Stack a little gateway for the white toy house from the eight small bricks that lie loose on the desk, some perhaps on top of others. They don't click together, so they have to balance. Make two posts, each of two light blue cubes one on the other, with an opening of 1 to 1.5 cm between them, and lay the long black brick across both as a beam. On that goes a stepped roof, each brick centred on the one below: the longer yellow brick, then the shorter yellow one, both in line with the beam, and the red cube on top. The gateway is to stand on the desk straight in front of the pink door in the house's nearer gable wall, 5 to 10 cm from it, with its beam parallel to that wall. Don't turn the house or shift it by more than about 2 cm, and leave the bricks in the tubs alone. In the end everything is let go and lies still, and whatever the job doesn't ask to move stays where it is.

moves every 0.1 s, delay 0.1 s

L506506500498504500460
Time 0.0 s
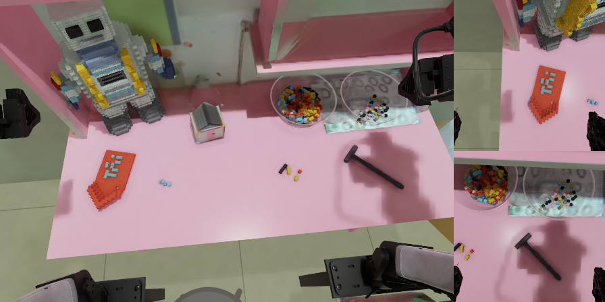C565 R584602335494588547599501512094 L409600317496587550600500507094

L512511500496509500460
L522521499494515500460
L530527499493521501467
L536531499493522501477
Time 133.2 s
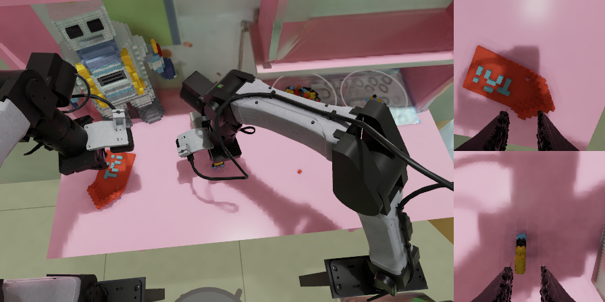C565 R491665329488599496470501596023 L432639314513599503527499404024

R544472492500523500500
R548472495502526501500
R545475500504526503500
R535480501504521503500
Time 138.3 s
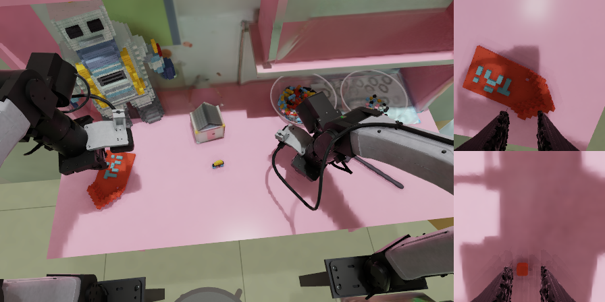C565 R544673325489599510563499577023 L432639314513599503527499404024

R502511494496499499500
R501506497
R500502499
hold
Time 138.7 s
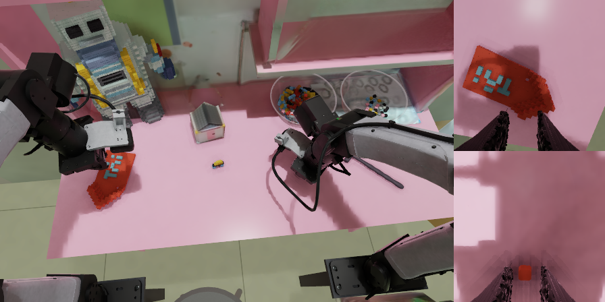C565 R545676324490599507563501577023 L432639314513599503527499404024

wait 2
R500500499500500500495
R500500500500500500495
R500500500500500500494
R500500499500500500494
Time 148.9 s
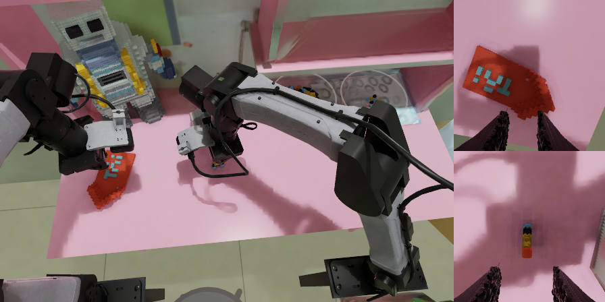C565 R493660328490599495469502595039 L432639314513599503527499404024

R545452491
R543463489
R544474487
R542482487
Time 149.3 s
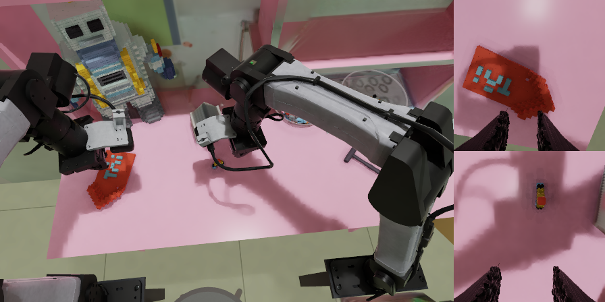C565 R504650327489599496471500596039 L432639314513599503527499404024

R541484487
R527482492
R521484493502498502500
R519487493501498502500
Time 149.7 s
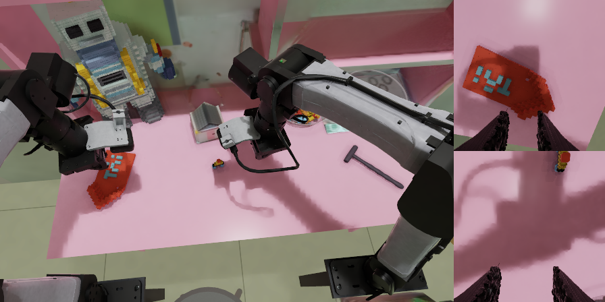C565 R515649326490599495471502596039 L432639314513599503527499404024

R521490492
R518488496502498503500
R514487496503498503500
R509486498503498503500
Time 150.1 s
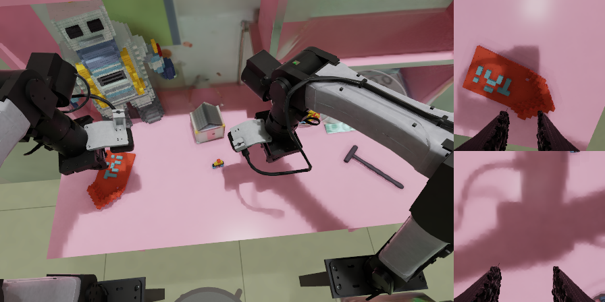C565 R521649324492599493471504596039 L432639314513599503527499404024

R507489499503498504500
R507491500503499504500
R508493499503499503500
R507492500504499503500
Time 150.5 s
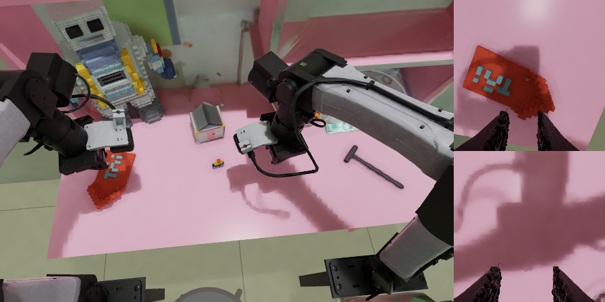C565 R523650323492599492470505595039 L432639314513599503527499404024

R504490501504499504500
R503488502504499504500
R501487503504499504500
R500487502504499504500
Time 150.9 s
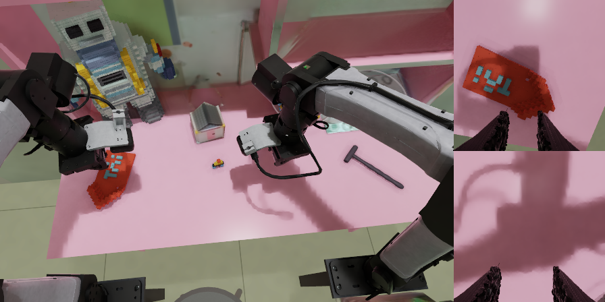C565 R525651323492599492470505595039 L432639314513599503527499404024

R500487501504499503500
R500487501504499503500
R501488501503499503500
R501493501
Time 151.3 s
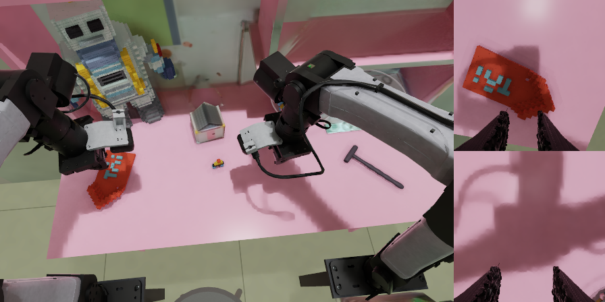C565 R525649323490599495470502595039 L432639314513599503527499404024

R500498500
hold
hold
hold
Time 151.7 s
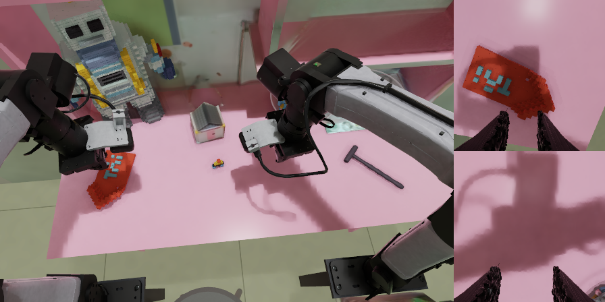C565 R525648323488599496469501595039 L432639314513599503527499404024

hold
hold
hold
hold
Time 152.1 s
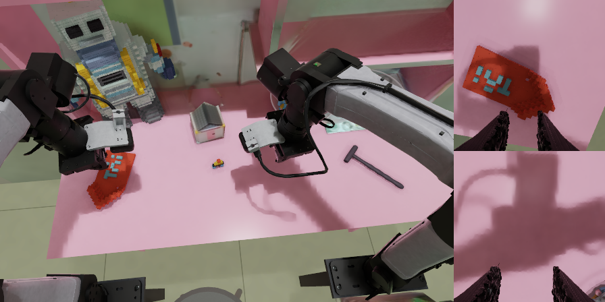C565 R525648323488599496469501595039 L432639314513599503527499404024

hold
hold
hold
hold
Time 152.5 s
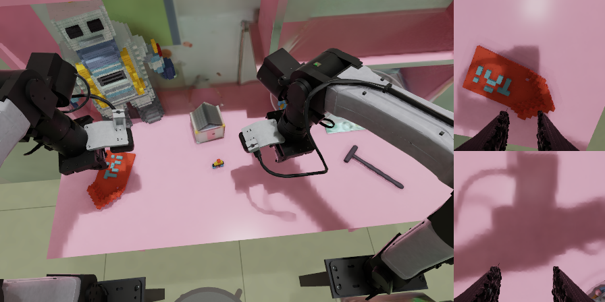C565 R525648323488599496469501595039 L432639314513599503527499404024

hold
hold
hold
hold
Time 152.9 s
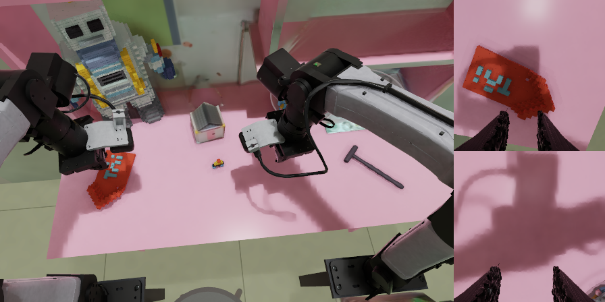C565 R525648323488599496469501595039 L432639314513599503527499404024

done
